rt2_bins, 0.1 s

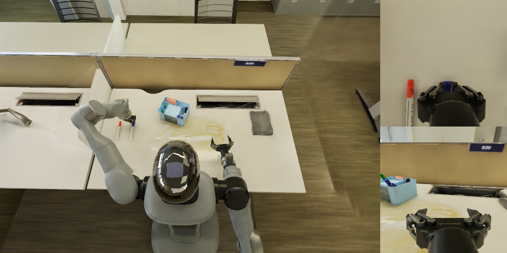R 419 -225 101, 95 13 -28, 14 -99 0, 102. L 564 392 15, 21 0 -98, 0 -100 0, 16. Camera -167 -44 1301, 48 1 -88, 2 -100 0

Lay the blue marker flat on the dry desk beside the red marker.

0 128 128 128 128 128 128 0 128 128 129 128 128 128 183
